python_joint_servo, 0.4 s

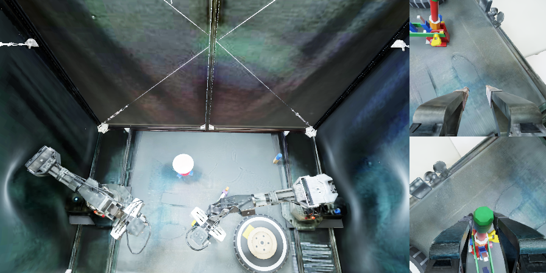R joints 7 11 -2 28 49 -55, -149 39 200, -43 45 -78, 65 76 8, 23. L joints -31 -43 43 1 57 0, -120 252 223, -27 -47 -84, -86 51 -1, 22. Camera -213 27 1238, 44 -1 -90, 1 -100 2
right.servo_j([0.130, 0.198, -0.028, 0.484, 0.863, -0.961])
right.gripper.move(0.023)
left.servo_j([-0.535, -0.747, 0.744, 0.024, 1.000, -0.004])
left.gripper.move(0.022)

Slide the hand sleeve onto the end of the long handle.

right.servo_j([0.127, 0.202, -0.030, 0.483, 0.870, -0.960])
right.gripper.move(0.039)
left.gripper.move(0.023)
